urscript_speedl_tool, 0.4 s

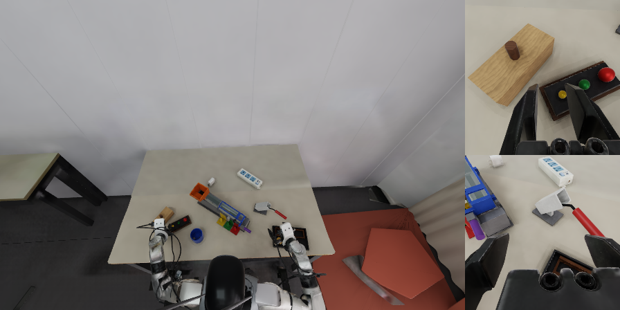R 195 961 330, -36 47 81, 92 1 40, 80. L -388 1024 372, -6 63 78, 100 -1 8, 28. Camera 1093, -2 76 65, 100 3 0

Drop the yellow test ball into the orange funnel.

speedl(in_tool([0.000, 0.000, 0.000, 0.00, 0.00, 0.00]), a=5) # right
rq_move(4) # right
speedl(in_tool([-0.025, 0.016, -0.001, -0.02, 0.02, 0.03]), a=5) # left
rq_move(164) # left
